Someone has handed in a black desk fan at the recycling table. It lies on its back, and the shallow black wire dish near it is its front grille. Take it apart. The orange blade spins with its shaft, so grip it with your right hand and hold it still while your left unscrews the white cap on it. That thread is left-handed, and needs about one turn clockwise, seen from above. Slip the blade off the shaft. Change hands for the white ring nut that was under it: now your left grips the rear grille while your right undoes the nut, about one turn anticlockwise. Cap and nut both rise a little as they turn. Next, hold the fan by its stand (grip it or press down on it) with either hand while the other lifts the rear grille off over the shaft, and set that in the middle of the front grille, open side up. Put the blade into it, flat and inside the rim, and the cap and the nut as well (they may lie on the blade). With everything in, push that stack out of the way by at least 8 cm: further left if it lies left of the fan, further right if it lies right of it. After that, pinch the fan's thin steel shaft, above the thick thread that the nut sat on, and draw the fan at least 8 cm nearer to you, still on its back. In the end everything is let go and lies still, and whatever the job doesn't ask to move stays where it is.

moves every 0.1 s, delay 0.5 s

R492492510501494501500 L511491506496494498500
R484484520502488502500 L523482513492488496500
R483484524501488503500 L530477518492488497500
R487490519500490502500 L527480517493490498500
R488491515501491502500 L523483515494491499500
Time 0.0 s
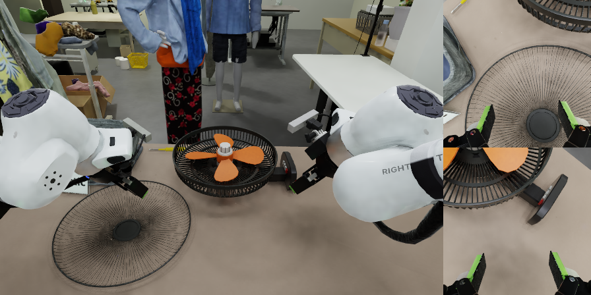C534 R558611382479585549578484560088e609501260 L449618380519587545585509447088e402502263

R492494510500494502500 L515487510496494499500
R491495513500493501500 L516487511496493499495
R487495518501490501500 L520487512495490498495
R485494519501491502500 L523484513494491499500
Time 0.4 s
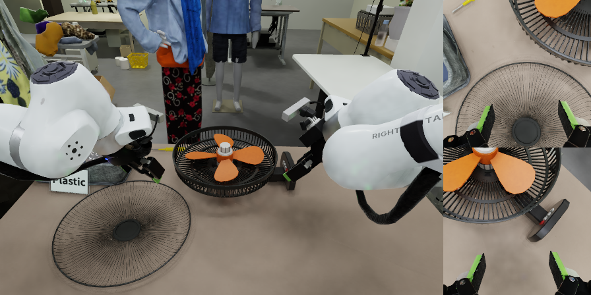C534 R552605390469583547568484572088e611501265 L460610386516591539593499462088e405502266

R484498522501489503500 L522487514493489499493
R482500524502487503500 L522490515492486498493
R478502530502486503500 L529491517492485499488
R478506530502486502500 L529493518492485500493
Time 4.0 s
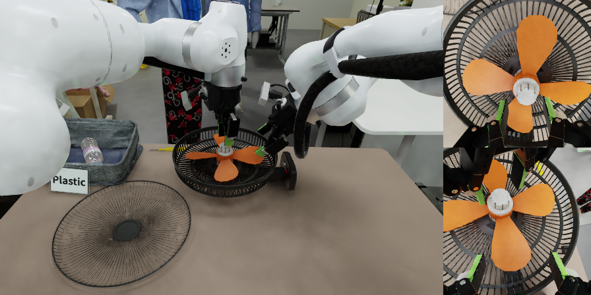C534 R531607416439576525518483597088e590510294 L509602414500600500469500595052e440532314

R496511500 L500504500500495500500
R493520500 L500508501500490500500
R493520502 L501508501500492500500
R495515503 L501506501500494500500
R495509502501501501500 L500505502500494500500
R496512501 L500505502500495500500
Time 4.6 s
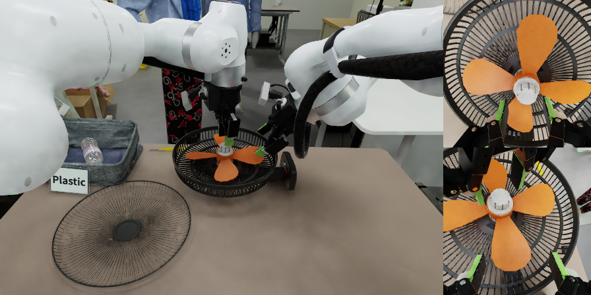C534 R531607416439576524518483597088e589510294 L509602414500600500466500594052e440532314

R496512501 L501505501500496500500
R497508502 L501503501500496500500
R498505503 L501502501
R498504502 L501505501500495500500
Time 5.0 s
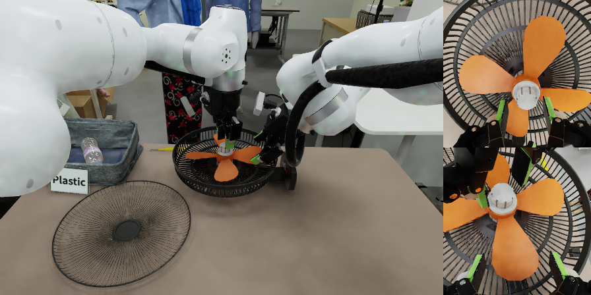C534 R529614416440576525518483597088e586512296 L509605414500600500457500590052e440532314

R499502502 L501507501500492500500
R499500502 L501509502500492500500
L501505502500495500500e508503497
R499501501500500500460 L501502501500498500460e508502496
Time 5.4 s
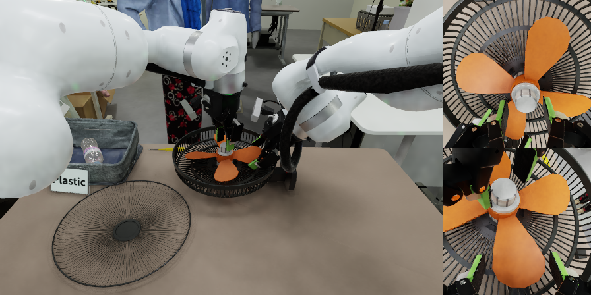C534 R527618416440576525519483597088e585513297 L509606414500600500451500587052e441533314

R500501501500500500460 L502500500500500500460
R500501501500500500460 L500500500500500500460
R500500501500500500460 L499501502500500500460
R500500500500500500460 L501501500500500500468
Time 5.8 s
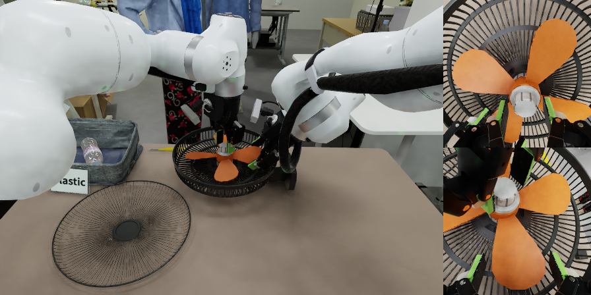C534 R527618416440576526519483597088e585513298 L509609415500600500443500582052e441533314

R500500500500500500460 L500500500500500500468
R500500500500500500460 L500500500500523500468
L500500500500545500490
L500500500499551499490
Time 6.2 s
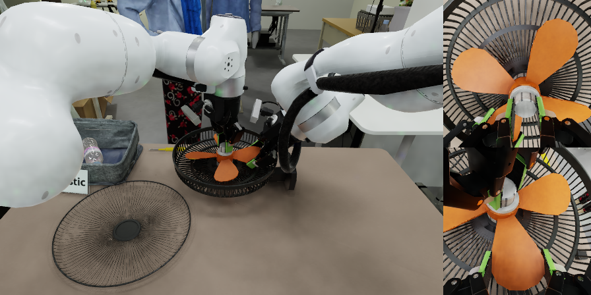C534 R527619416440576526519482597068e584514298 L509609415500600500442500582032e443533313

L500500501500551499490
L500500501500551500490
L500500501500551500490
L500500501500550500490
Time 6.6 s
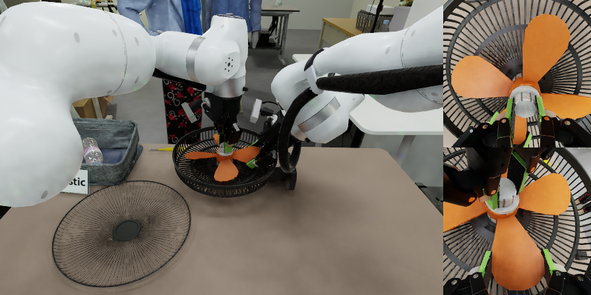C534 R527619416440576526519482597068e584514298 L509609415499600500473500596032e442533314

L500500501500550500490
L500500501500551500490
L500500501500551500490
L500500501500551499490
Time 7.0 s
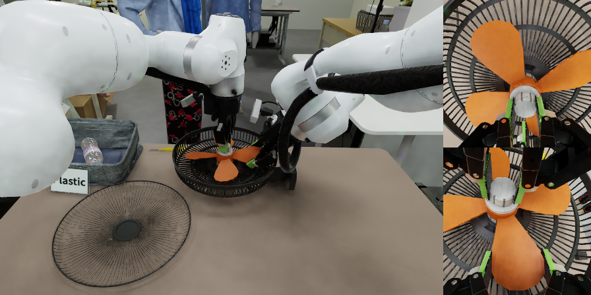C534 R527619416440576526519482597068e584514298 L509609414500600500541500591032e440534315

L500500501500551500490
L500500501500550500490
L500500501500550500490
L500500501500528500515
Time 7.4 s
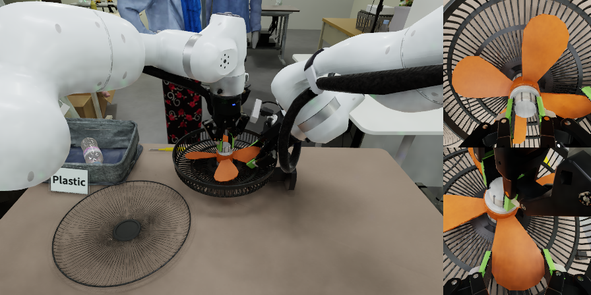C534 R527619416440576526519482597068e584514298 L509609414499600500597501525031e438535318

L500500501500506500515
L500500501500479500515
L500500501500457500508
L501500500500451500500
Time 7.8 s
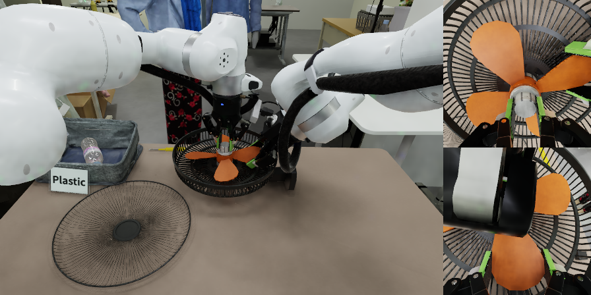C534 R527619416440576526519482597068e584514298 L509608414500600500586500450031e437536319

L502499498500452500500
L501499498500452500500
L499499499500452500500
L500499499500452500500
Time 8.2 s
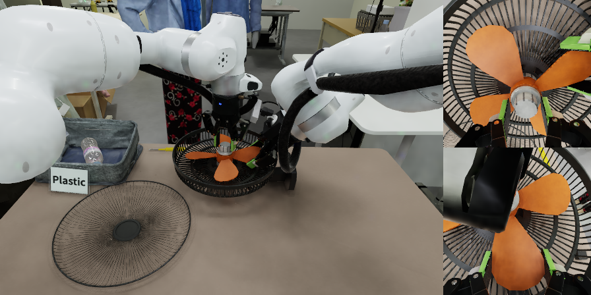C534 R527619416440576526519482597068e584514298 L508609415500600500597500475047e437536320

L500499499500452501500
L500500499500452501500
L501500499501452500500
L501500499501452500500
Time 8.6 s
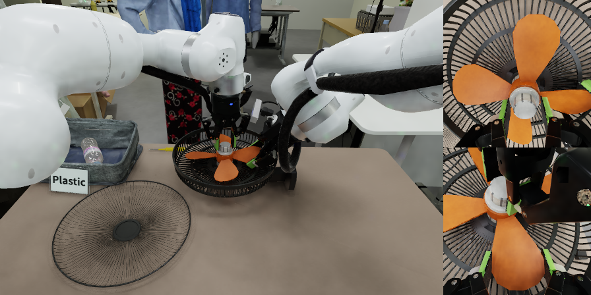C534 R527619416440576526519482597068e584514298 L509609415500600499588500548046e438535318

L500499498500452500500
L500499499500452500500
L500499499500452500500
L500500499500473500460
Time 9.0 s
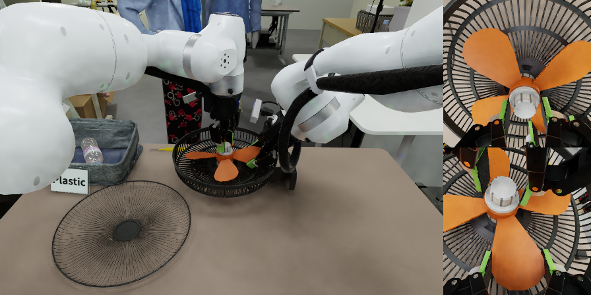C534 R527619416440576526519482597068e584514298 L509609415500600499540501592046e440534316

L500500499500495500460
L499500501500500500460e504501497
L499500501500500500466e504501497
L500500500500500501468
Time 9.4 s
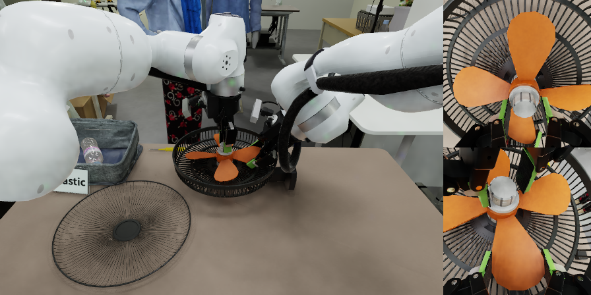C534 R527619416440576526519482597068e584514298 L509608415500600500458501591046e442534314

L500500500500500500468
L499500501500522500468
L499500501501543500490
L499499501500548500490
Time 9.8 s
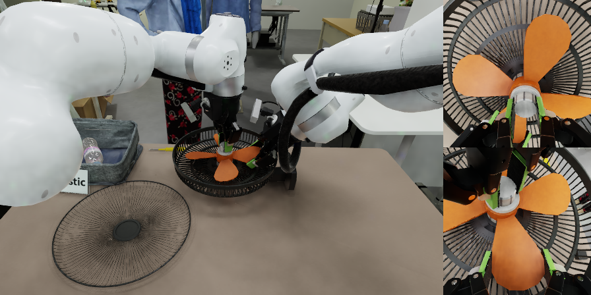C534 R527619416440576526519482597068e584514298 L509608415500600499454501589032e443534313

L500500501500548500490
L499500501500548500490
L500499501500548499490
L500499501500548500490
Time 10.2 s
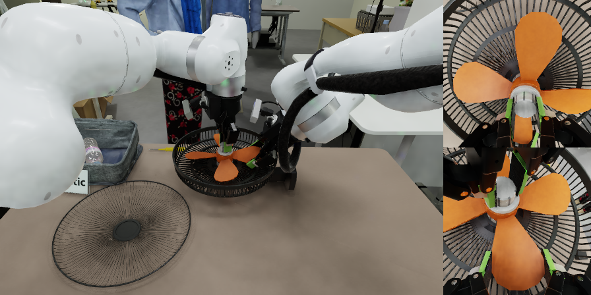C534 R527619416440576526519482597068e584514298 L509608415499600500476500597032e443534313

L500500501500548500490
L500500501500548500490
L500500502500548499490
L500500501500548500490
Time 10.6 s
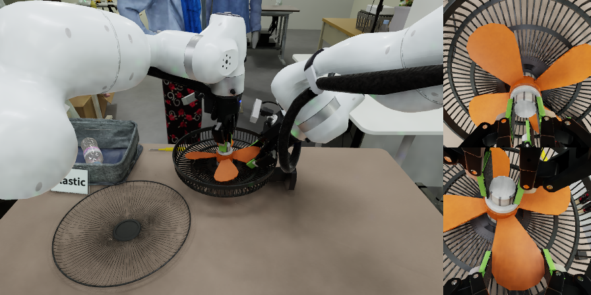C534 R527619416440576526519482597068e584514298 L509608414500600500549500587032e441534315

L500499501500548500490
L501499501500548500490
L501500501500548500490
L501497501500527500490
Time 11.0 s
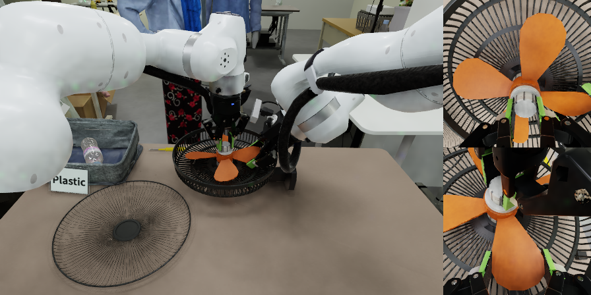C534 R527619416440576526519482597068e584514298 L509608414500600500598500522032e439535317

L501494501500506500490
L501495501
hold
hold
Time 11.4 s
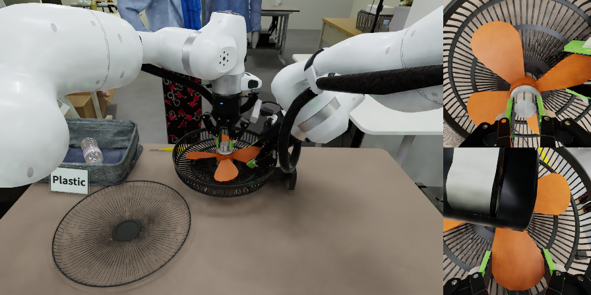C534 R527619416440576526519482597068e584514298 L508608414500600500591500458032e438536319

L501501500
L501501500
hold
hold
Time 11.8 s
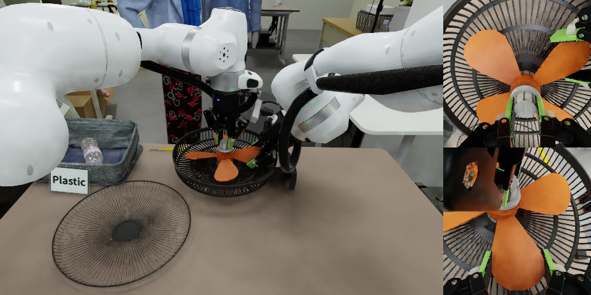C534 R527619417440576526519482597068e584514298 L508606414500600500584500445032e437536319

hold
R500486500 L501486501
R500472500 L501472501
R500461499 L500460500
R501461498 L498462497
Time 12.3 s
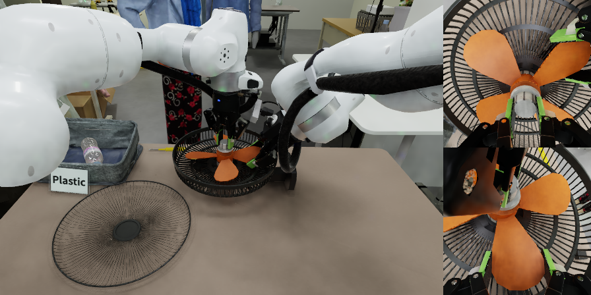C534 R527619417440576526519482597068e585513297 L508606414500600500583500445032e438536319

R506473491 L498471491499496501490
R510480484499498499490 L497476483499493501490
R517489474500497499490 L495484471499492501490
R519494472500497499490 L493490466499491500490
R520499470 L493499464500491500490
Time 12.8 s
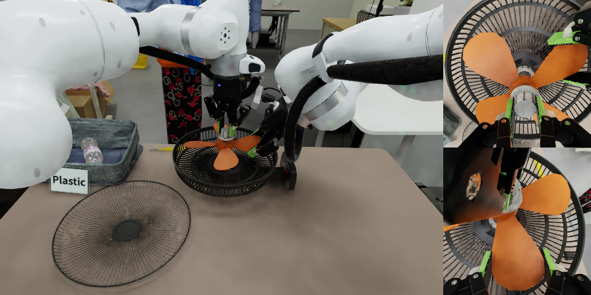C534 R527605417440575526519482597068e589510293 L509593415501600501583500445032e438536319

R519501471500498499490 L494501465500492500490
R519500471501497499490 L494501465499492501490
R519500471501497499490 L494500465499492501490
R519500472500498499490 L494501465500492500490
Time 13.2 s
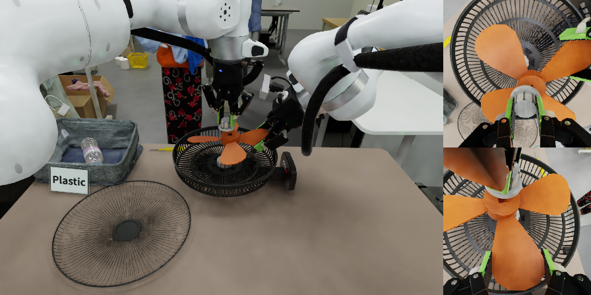C534 R531600410440576524516482597068e595506288 L509585408500600500589500454032e437531315

R519501472500498498490 L494501464500492500490
R519501472500498498490 L493503464500492500490
R519500471501498499490 L494506466500492501490
R519500471501497499490 L495512468500492501490
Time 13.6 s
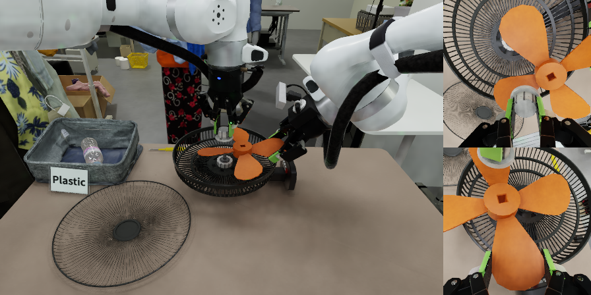C534 R540600397440577522512482598068e606503278 L507585392500600500594500466032e429517301

R519500471 L495515468500492500490
R519501471500498499490 L495520472500491500490
R519500471500497499490 L494523474500491500490
R519501471500497499490 L496526479499492501490
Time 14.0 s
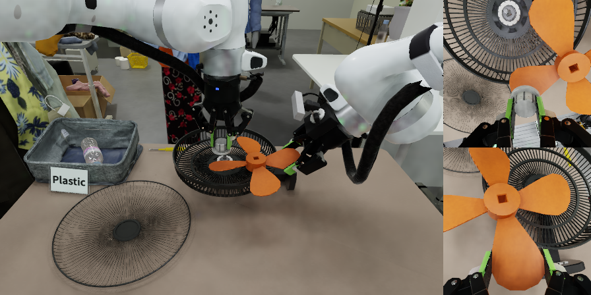C534 R547601387440578520509482598068e614501270 L505586380500600500597500476032e425511292

R518503472500498499490 L496528481499492501490
R517510473501498499490 L496529483500492500490
R516515475501497499490 L497529482500492500490
R513522482501497499490 L496528482500492500490
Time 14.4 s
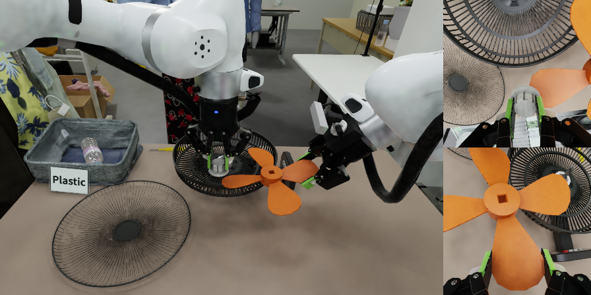C534 R555602373441578518504481598068e624502258 L504594368500600500600500491032e421507284

R510526487500498499490 L497528484500492501490
R505530493500498499490 L497529485500492501490
R501532497501498499490 L497530485500492501490
R500532501501498499490 L497531489500492500490
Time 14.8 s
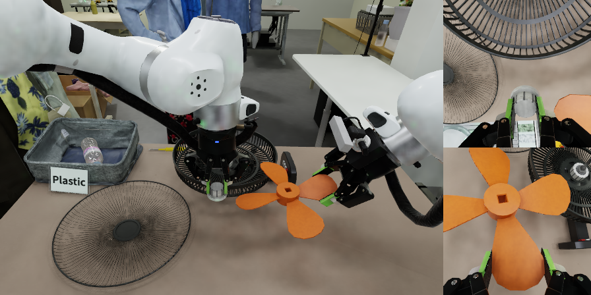C534 R562606362441579516500481598068e629504250 L503606361501600500600499503032e420506282

R499529501501498499490 L497529490500493500490
R500518502 L498518494500496501490
R500514502500499500490 L499514495500496501490
R500512501 L498513497500496501490
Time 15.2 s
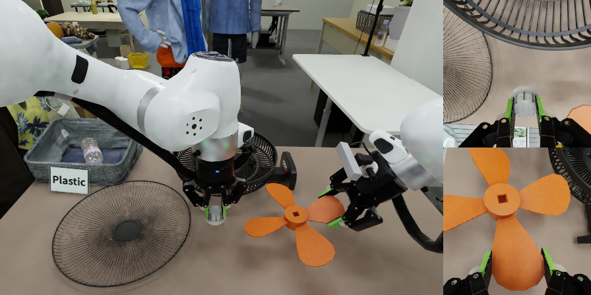C534 R565616358442580514497481598068e630504251 L503617356500600500599500514032e420506282

R500514501500498500490 L497516496500497501490
R499511502 L498513497500497501490
R499506502 L499506498
R500505501 L498505498500498501490
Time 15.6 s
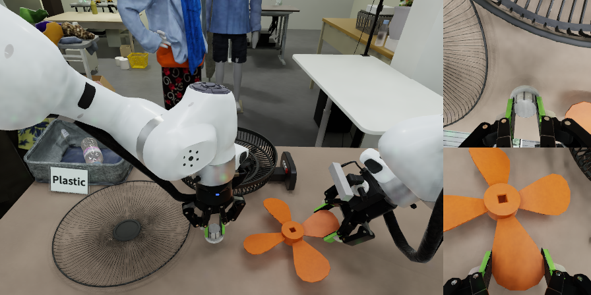C534 R565627358442581513494481598068e627503262 L503627353501600500597499524032e422507283

R500506500501499500490 L498507498500497501490
R500508500 L498509498500496501490
R499508501500499499490e488499507 L498509498500496501490
R499506502e488499507 L498507499
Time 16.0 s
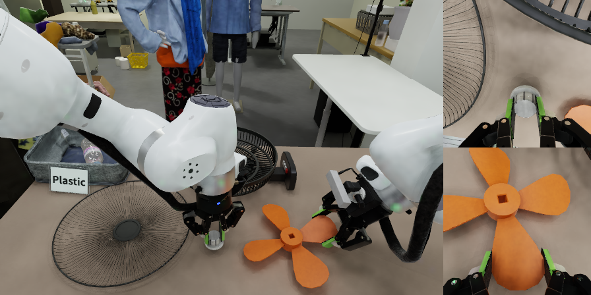C534 R565632358442581511492481598068e624502266 L503632352501600500596499527032e423508285

R500503501500499500520 L498503498500499501521
R500500500500499500520 L498501498500499501521
R501500499500500500520 L498500498500500501521
R500499499500500500512 L498500498500500501514
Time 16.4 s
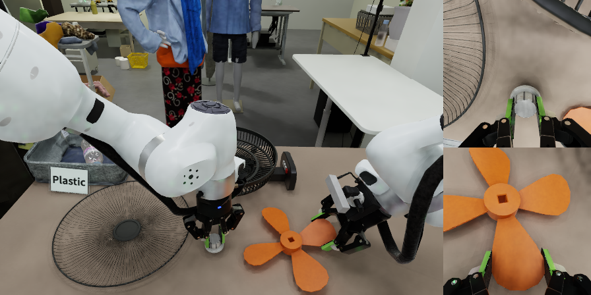C534 R565635358443581511491480598068e623502269 L503635352501600500595500532032e424508286

R500500500 L498500498500500500505
R500500500 L498500498
L498500499
hold
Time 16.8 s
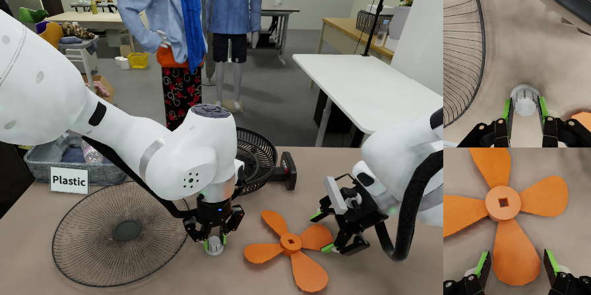C534 R565636359443581511490481598081e620502270 L503636352500600500594500534043e424508286

R500500500
R500500499
R502485501496505498500 L499485501501496499500
R503470503492511496500 L498470502502492497500
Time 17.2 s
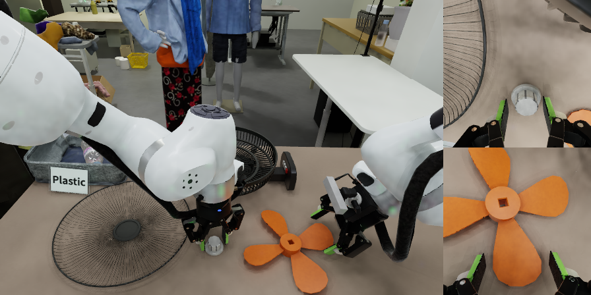C534 R565636359443581510490481598088e621502269 L502636352500600500594500534052e424508285

R492457512491513495500 L492456511503490495500
R483460519490513495500 L487456518503490495500
R472467528490513494500 L482463529503490496495
R470471531490513494500 L482467533502490496495
R475478526492512494500 L484475531502491496492
R481484521492511495500 L485480527502492496500
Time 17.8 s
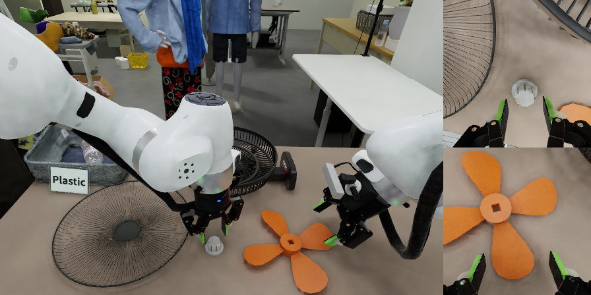C534 R565628360446584511501488599088e622502265 L502627353503600503591496541052e421506282

R488490514494509496500 L490487517502495497500
R486491516494510495493 L490489520502493497500
R482490518493513494493 L488490523503491496500
R477491522493514494492 L486494527503490496500
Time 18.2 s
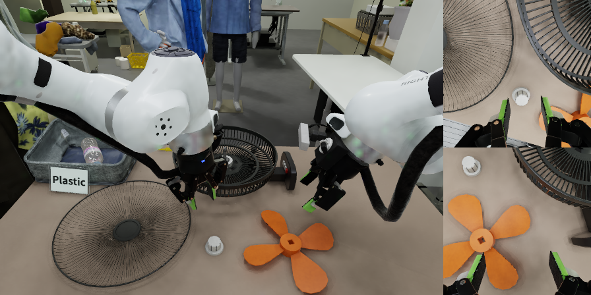C534 R554613371454588509520500598088e616501265 L495612366509599508583488554046e414504277

R478493524493514494500 L487499524503490495500
R480496523493514494494 L491505519503491495500
R478496523494514494500 L493509515504491495500
R477499523494515493493 L497506507502494498500
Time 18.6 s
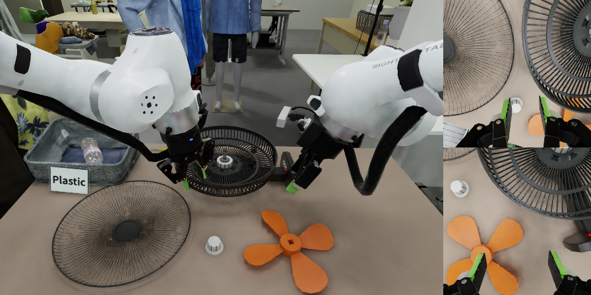C534 R546607379462592507539509592081e609502271 L489605376514598514575481564042e412503276

R477500523494515493500 L500502502
R477500524495515493495
R478500524496515494500
R478500523496515493500
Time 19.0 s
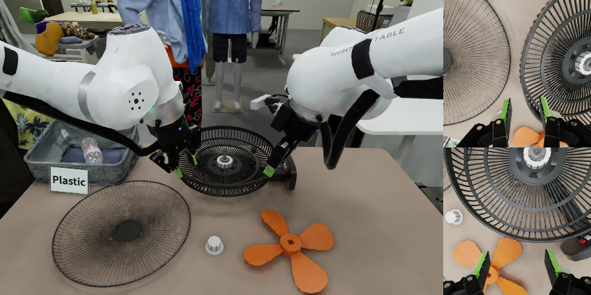C534 R536605388470595506558513580074e600504281 L484606385518596520563473573042e411504277

R478500524496515493500
R478500524496515493500
R480500522497513494500
R487500515498508495500
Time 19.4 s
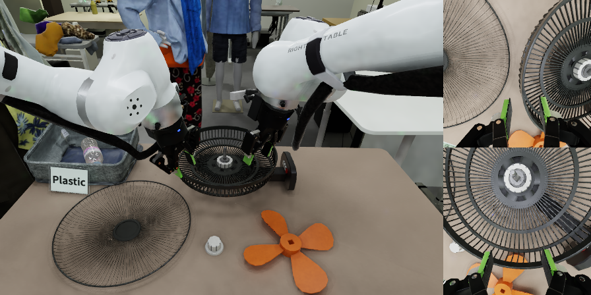C534 R526605397480598504576513564068e590509291 L484606385518596521562472573042e411504277

R490499512499508496500
R492499511499509496500
R491500511499507496500
R492501509499506496500
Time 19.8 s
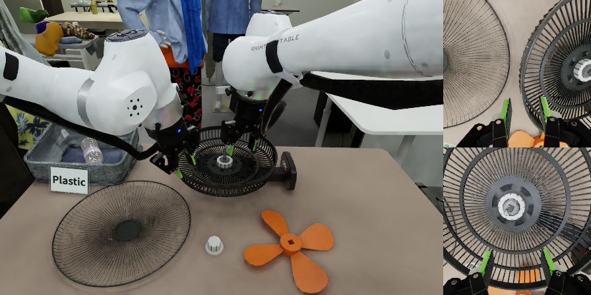C534 R517606406488599502589510545068e581517300 L484606385518596521562472573042e411504277

R495500506500504497500
R496499505500504497500
R496500505500506497500
R496501507500507496500
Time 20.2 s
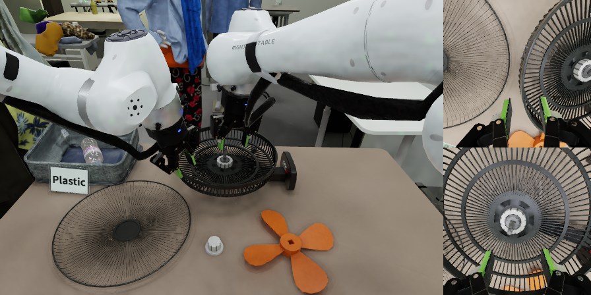C534 R513605410492600501593507536068e576522305 L484606385518596521562472573042e411504277

R496500506500507496500
R496499505499506496500
R498499504499527498500
R499501503500548499500
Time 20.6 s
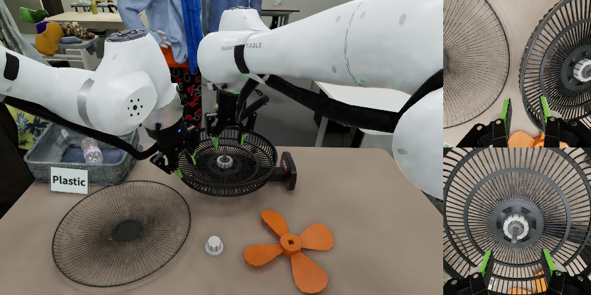C534 R511605412496600500596504528068e572527309 L484606385518596521562472573042e411504277

R500501500501553499500
R498500499501553499500e498498496
R499500499500554499500e500498497
R502500500500556499500
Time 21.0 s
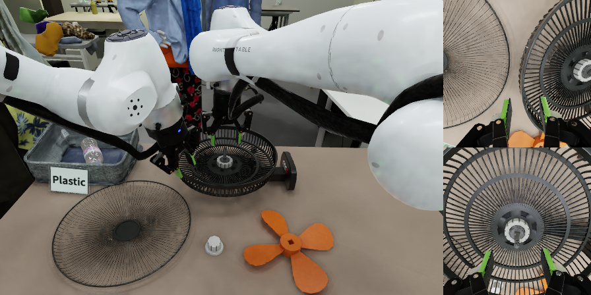C534 R509605414499600499599501513068e569531311 L484606385518596521562472573042e411504277

R501500500500557499500
R498500499501554499500
R499501500501534499500
R500501500501510500500
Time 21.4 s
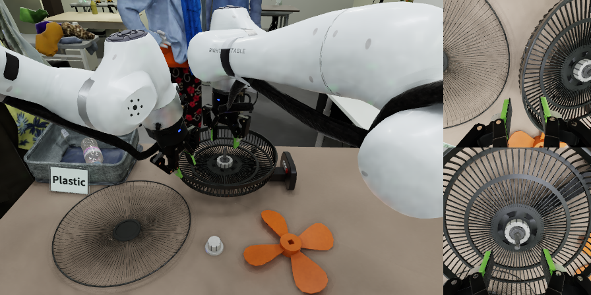C534 R509605414500600500579500439068e567532310 L484606385518596521562472573042e411504277

hold
hold
hold
hold
